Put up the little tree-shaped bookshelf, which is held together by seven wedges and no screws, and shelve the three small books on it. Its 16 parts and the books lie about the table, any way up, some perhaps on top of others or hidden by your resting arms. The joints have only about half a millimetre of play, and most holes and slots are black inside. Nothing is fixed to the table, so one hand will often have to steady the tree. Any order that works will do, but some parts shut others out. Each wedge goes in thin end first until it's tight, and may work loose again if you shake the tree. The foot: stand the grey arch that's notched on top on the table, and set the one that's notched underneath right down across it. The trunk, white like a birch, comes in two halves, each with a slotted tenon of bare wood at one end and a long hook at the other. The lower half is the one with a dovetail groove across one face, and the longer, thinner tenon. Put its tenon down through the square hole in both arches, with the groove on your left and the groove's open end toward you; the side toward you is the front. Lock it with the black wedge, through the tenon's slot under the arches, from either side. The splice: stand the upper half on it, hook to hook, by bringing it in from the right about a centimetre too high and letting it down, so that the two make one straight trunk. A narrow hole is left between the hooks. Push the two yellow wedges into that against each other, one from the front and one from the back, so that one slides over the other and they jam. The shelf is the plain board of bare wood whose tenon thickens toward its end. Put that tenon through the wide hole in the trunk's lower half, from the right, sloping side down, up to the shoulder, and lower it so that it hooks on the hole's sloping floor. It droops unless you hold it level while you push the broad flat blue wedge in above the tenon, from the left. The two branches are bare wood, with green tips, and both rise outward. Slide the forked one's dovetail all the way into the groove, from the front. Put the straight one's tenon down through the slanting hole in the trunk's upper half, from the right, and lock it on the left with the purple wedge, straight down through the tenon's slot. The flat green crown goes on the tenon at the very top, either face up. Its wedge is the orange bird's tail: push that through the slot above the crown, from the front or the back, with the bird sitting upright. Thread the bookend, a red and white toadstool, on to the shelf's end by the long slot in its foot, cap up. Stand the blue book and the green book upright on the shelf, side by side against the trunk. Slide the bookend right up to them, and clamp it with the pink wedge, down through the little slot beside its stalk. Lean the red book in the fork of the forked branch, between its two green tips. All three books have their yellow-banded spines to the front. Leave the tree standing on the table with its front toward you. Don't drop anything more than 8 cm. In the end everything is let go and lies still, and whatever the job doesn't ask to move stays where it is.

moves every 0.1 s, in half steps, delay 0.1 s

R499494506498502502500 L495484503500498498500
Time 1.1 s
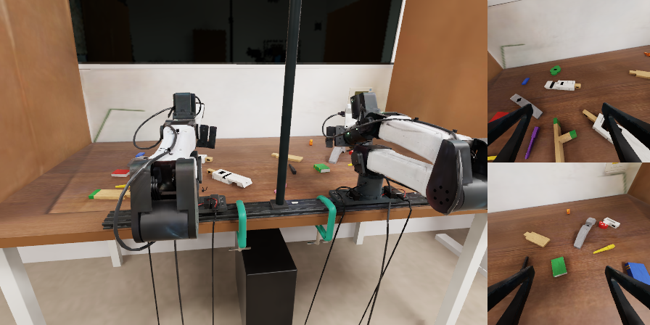C520 R585564468498546589600505499100 L461554458490529595599514506099

R498486510496504501500 L489466506501496496500
R501484516496508501460 L487458506497494495500
R504474521500510502460 L491444506499496496500
R513472525499516504478 L488434508501494494500
R522474525497518504495 L482430511500490492500
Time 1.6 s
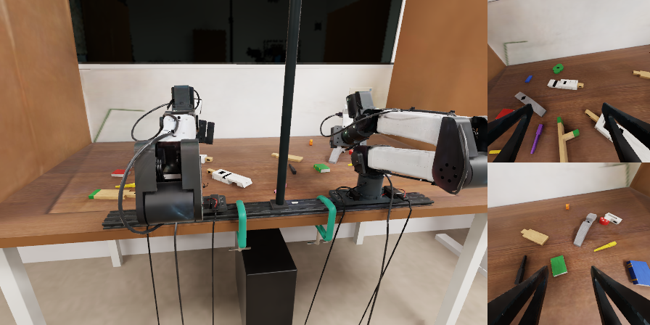C520 R584566469500552586600505497060 L458551459487534593599513509099

R519472528497518504500 L481416515498488487500
R517472530499516504500 L480406521499486485500
R513472525502514502500 L482422517500488488500
R515474525502514502500 L478422518500484488500
R517474530500514502500 L472418517497482485500
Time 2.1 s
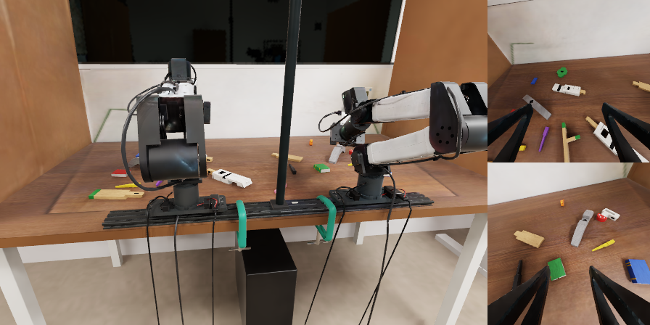C520 R586566473504558582599506490056 L455538461484539591599508514099

R516474532500516502500 L467406522499478485500
R519476547493520503500 L475430515502482488500
R523476561489524504500 L484460509505488493500
R529478579483530505500 L489480502505492495500
R532480586478534506500 L491482502505494497500
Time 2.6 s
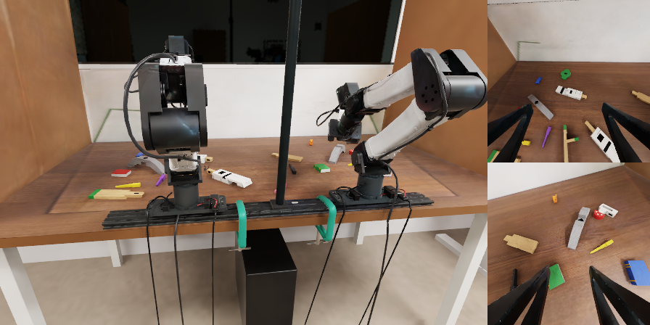C520 R588566480510567574598505481056 L452528464480542588598503521099

R526478566489528504500 L491482502503494496500
R528482565489528504500 L493482503503494496500
R533486570487530504500 L494484501502496498500
R531488569487528502500 L496490499
R533498570487528502500 L498494500
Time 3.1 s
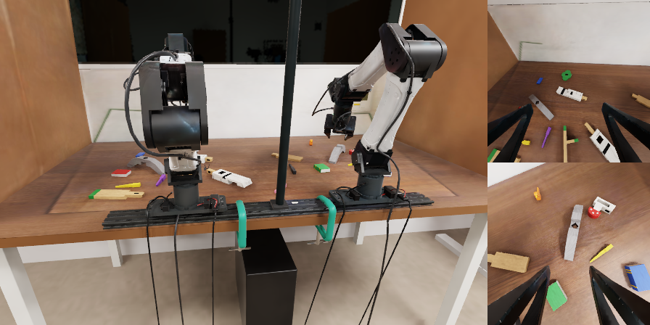C520 R591567494519579558594503466056 L451526464478542588597502523099

R535506570487528502500
R539512573487528502500
R534518557492522500500
R528518544498516500500
R524518533500512498500
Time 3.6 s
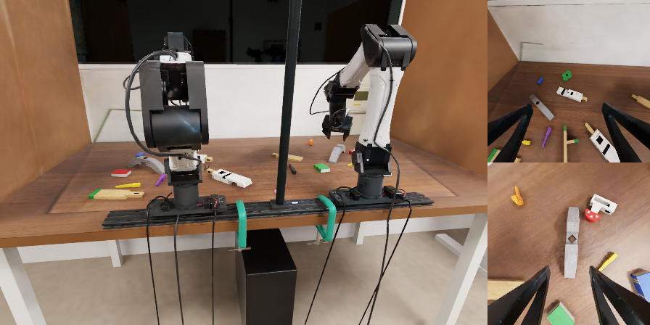C520 R596572506524586545588500453056 L451526464478542588597502524099

R523512531502510498500
R521504530504508499500
R519500528504508499500
R517500528504506499500
R515502527506506499500
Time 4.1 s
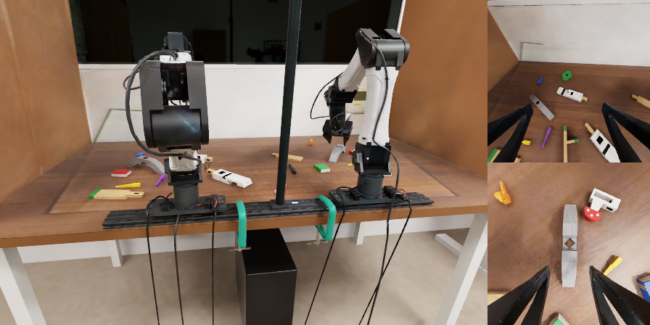C520 R598577508525587542587499450056 L451526464478542588597502524099

R515502527506506499500
R513502525504506499500
R512498523504504499500
R510492520504504499500
R510488520506504499500
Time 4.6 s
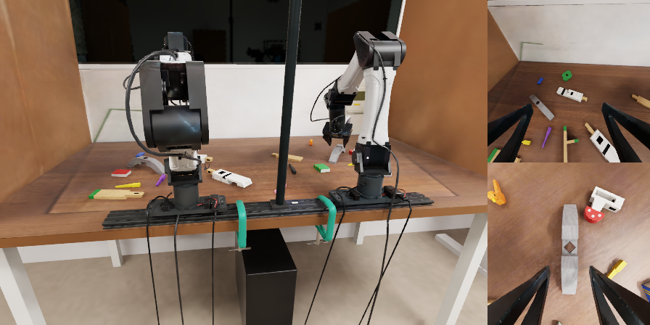C520 R599580510525588541586499450056 L451526464478542588597502524099

R509490518506504499500
R509492516504504499500
R509492516504504499500
R508492514
R507494507
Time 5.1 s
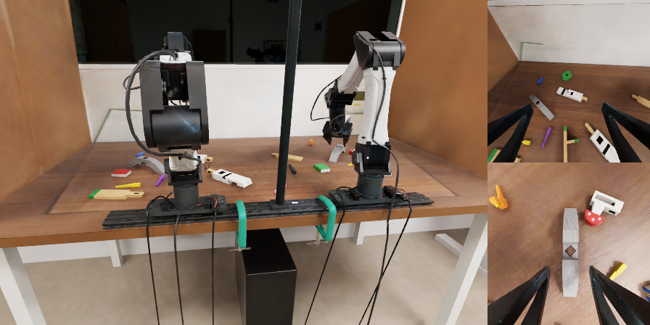C520 R599579512526587542586499449056 L451526464478542588597502524099

R505496505
R504498503
hold
hold
hold
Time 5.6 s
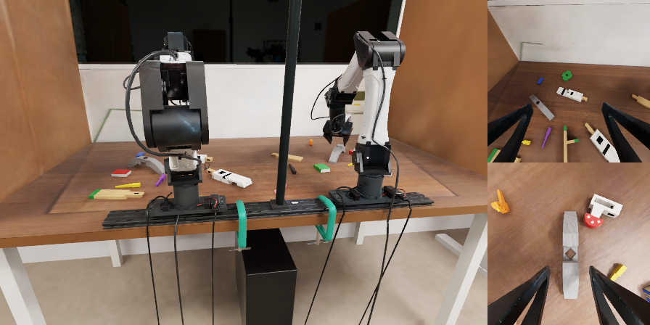C520 R600579512526587542585500448056 L451526464478542588597502524099

hold
hold
R507516507
R509530514502500500500
R511530508
R507530503
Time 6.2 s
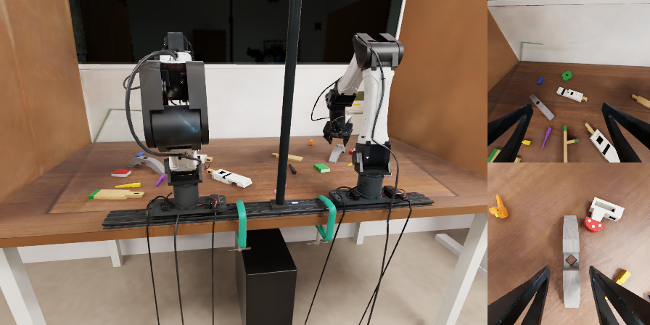C520 R601581515527586544585501447056 L451526464478542588597502524099

R504530501
R504532501496496501500
R500524498496494501500
R499520496496494501500
R498520498496494501500
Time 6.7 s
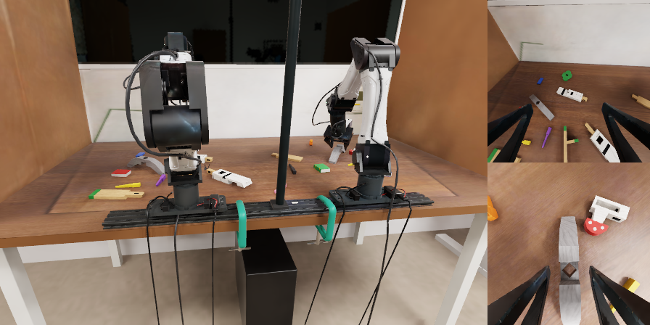C520 R603585517528585544584501446056 L451526464478542588597502524099

R498524500496494501500
R498522498496494501500
R496518497496494501500
R496516499498496502500
R496514499
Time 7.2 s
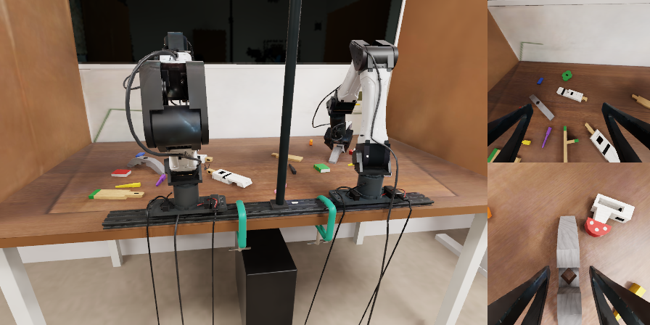C520 R604587518528585544584500446056 L451526464478542588597502524099

R494510497497496504500
R495506495497496504500
R495506495
R494504497497496504500
R493506497497494504500
R494504497
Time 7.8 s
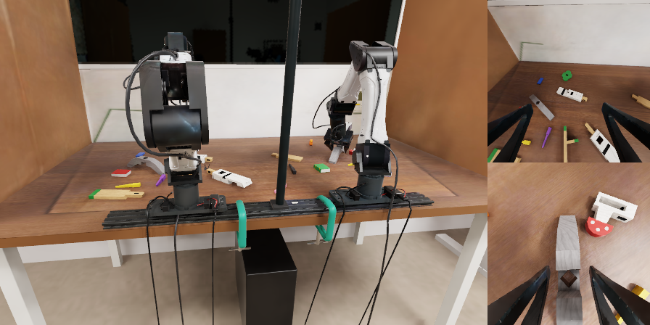C520 R604588518528586544584500446056 L451526464478542588597502524099

R495504495
R497504495
R499502496
R499502496
R501502496
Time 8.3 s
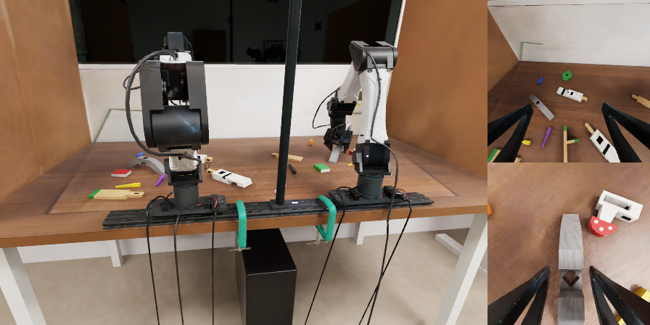C520 R603588518526586544586501448056 L451526464478542588597502524099

R501502496
R501502496
R501502496
R501502496
R501502496
R501502496
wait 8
R500500500500502498460
R500498500500502498460
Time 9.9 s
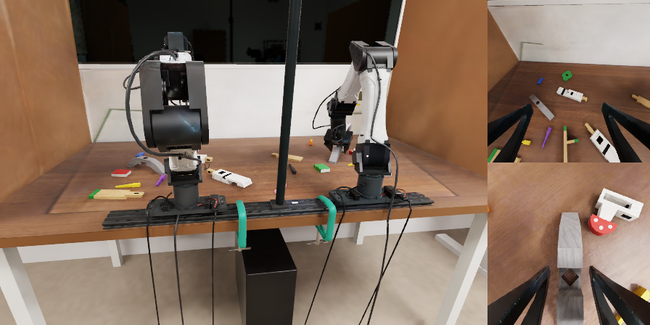C520 R603589518526586543586501448045 L451526464478542588597502524099

R500500500500502498481
R500498500500500498490
R500498500500500498490
R500498500500500500490
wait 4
R500466500502500498490
R500432498
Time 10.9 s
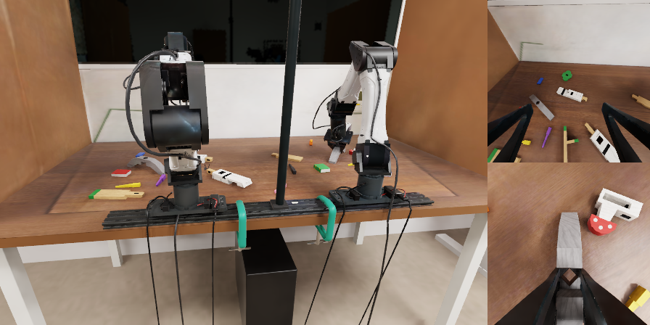C520 R603589517526586543586500448026 L451526464478542588597502524099

R472430497502488498490
R444436507508474502490
R442448517510474502490
R426460516510468502490
R416470514509464504490
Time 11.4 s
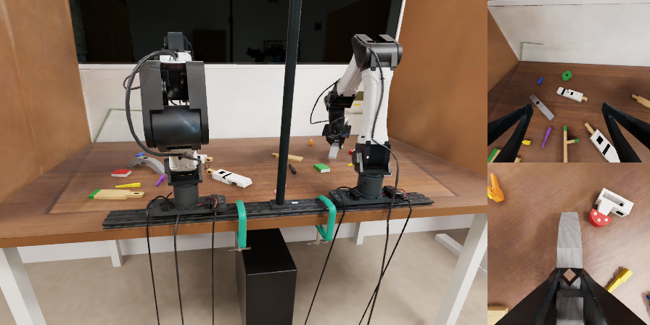C520 R598582513524588541589497455026 L451526464478542588597502524099

R412474513509464504490
R409476509509464506490
R405478508509464506490
R405480506509464506490
R402480510509464506490
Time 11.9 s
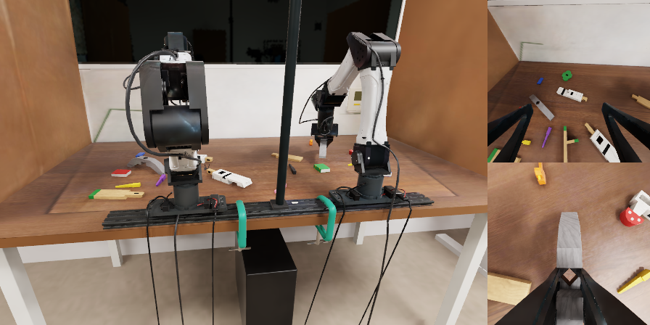C520 R583581512515588545597497474026 L451526464478542588597502524099

R402480513507464505490
R399480517507462505490
R395480516509462506490
R393478518509462508490
R399480519509464508490
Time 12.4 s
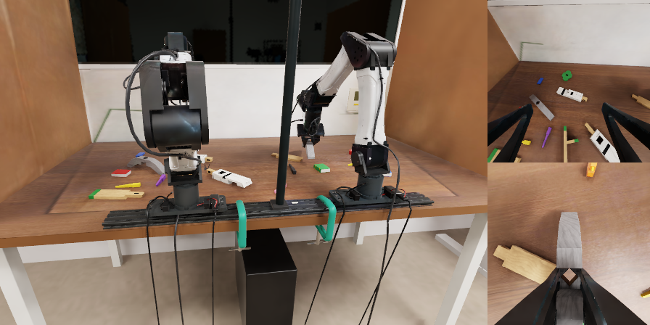C520 R566581510505588547600497496026 L451526464478542588597502524099

R397482517507464507490
R393484514505462507490
R400482513505464507490
R398480511505462507490
R396480510505460507490
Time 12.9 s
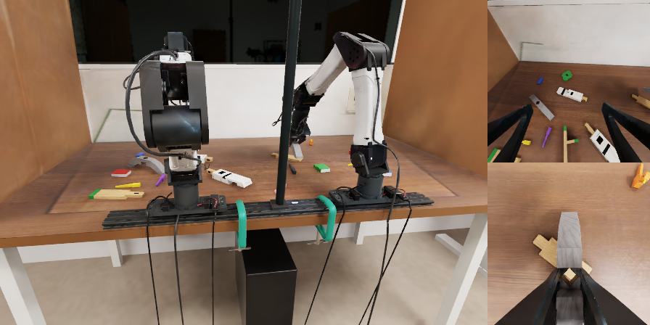C520 R550580510494588548598498517026 L451526464478542588597502524099

R400482509503464507490
R397484504503462507490
R394482502503460507490
R402482501503462507490
R398482501503460507490
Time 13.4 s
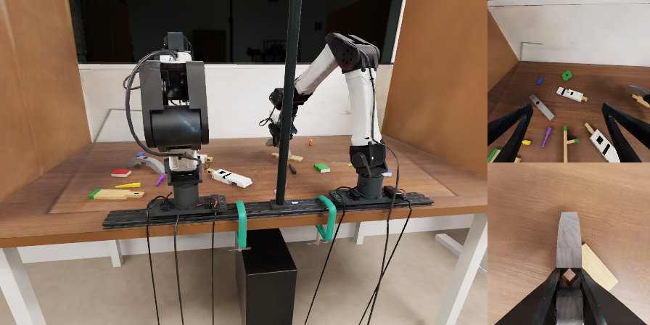C520 R534579509484588546593498538026 L451526464478542588597502524099

R394482500501456506490
R406482500500462508490
R401482497502458509490
R399482495502454509490
R413482497502462509490
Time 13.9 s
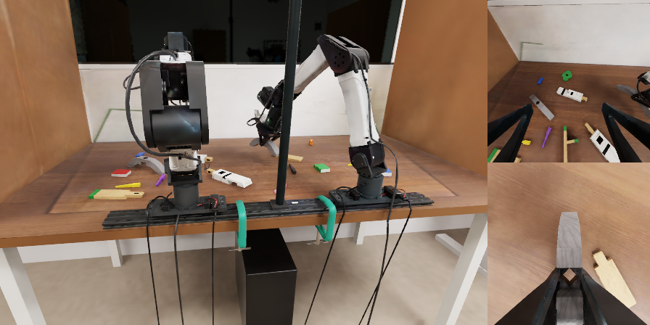C520 R520578508475588541582497557026 L451526464478542588597502524099

R418486494500458508490
R423490495500458508490
R427490496500462508490
R442502495500468508490
R458508498502476509490
